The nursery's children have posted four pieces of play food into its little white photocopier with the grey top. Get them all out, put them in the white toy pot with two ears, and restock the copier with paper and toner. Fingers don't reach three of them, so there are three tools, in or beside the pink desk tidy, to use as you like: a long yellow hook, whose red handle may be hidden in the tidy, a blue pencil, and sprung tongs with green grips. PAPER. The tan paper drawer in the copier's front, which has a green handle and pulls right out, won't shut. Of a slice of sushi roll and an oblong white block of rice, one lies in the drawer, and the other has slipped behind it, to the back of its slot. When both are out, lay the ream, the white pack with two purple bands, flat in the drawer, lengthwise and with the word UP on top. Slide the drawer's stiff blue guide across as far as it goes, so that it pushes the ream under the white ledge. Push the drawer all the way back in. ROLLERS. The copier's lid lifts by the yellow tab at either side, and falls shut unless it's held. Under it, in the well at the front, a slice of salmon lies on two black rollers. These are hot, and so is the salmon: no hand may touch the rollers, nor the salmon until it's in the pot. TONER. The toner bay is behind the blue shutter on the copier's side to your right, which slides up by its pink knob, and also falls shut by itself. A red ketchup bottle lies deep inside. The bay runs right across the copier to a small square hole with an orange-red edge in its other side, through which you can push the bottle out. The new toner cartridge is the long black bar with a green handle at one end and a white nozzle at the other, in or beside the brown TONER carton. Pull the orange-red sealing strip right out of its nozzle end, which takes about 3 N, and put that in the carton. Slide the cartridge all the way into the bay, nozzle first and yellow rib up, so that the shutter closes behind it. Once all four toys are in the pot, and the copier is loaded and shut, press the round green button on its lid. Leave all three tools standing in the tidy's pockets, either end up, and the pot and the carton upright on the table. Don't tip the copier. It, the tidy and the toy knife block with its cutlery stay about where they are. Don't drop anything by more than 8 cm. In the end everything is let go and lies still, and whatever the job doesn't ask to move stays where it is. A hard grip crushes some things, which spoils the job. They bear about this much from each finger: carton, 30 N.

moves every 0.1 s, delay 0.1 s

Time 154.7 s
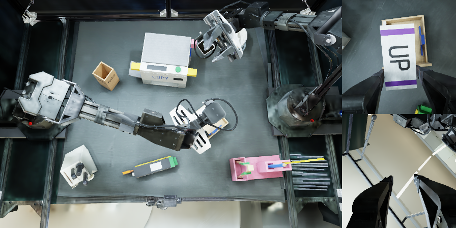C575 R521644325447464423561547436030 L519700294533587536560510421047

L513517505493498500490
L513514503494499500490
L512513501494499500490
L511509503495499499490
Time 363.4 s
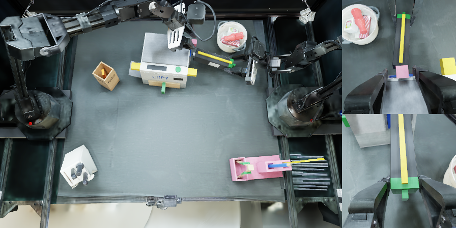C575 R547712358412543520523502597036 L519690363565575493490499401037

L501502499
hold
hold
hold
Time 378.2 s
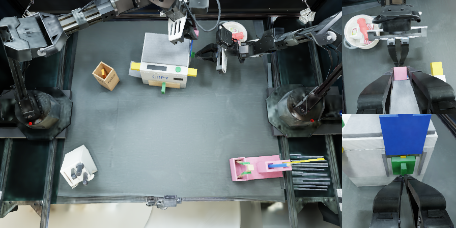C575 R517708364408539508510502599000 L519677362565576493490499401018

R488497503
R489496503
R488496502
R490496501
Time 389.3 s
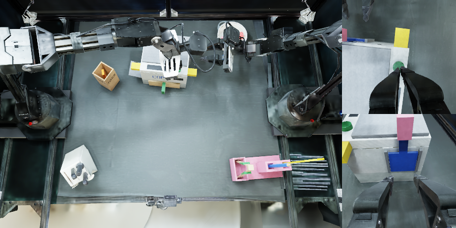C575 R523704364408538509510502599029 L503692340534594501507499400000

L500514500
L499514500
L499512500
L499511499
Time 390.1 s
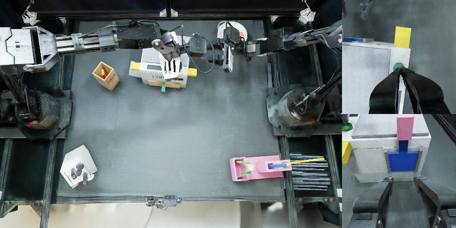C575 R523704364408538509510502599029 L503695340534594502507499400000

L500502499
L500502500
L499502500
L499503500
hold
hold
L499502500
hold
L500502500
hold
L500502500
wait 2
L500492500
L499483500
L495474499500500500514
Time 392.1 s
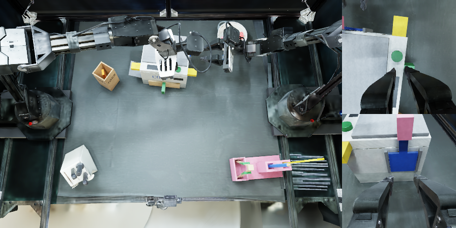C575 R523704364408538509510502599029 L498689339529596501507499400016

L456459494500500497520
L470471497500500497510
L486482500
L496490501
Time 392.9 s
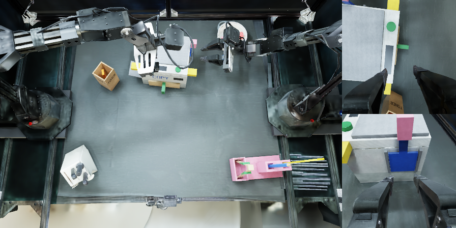C575 R523704364408538509510502599029 L485678337531595501507499400039

L500496501
L500498500
hold
hold
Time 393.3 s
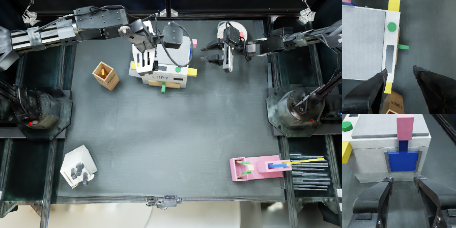C575 R523704364408538509510502599029 L485677337532595501507499400039

hold
hold
hold
hold
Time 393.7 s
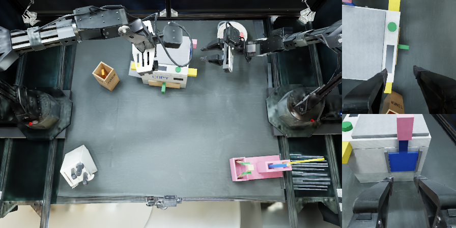C575 R523704364408538509510502599029 L485677337532595501507499400039

hold
hold
hold
hold
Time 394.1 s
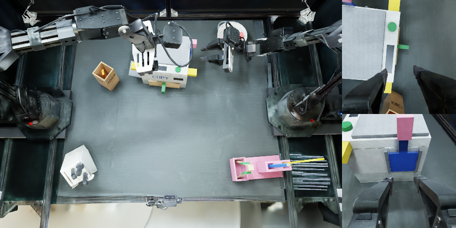C575 R523704364408538509510502599029 L485677337532595501507499400039

hold
hold
hold
hold
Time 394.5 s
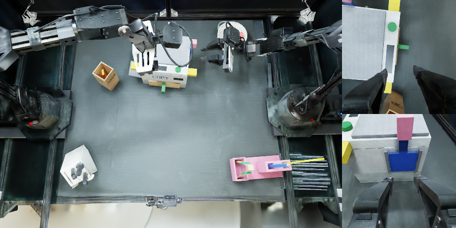C575 R523704364408538509510502599029 L485677337532595501507499400039

done
